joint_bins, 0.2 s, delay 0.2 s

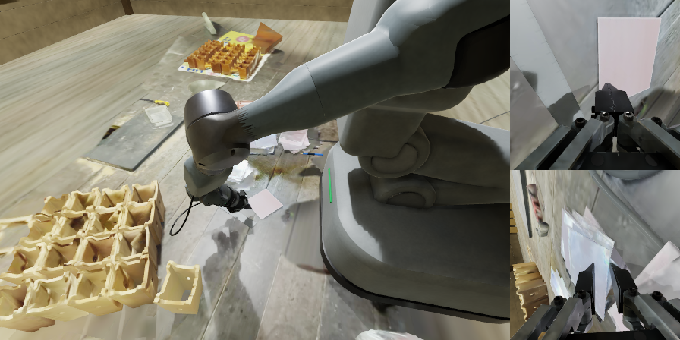R joints -74 43 0 31 111 -32 -53, 270 -532 36, 75 35 -56, -50 -24 -83, 17. L joints -3 -78 110 -54 -105 32 33, 315 16 39, -40 -41 -82, -57 -58 58, 0. Camera 198 572 809, 12 -70 -70, -98 -17 0

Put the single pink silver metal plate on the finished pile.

107 117 136 156 141 136 138 31 128 128 129 128 127 128 128 0
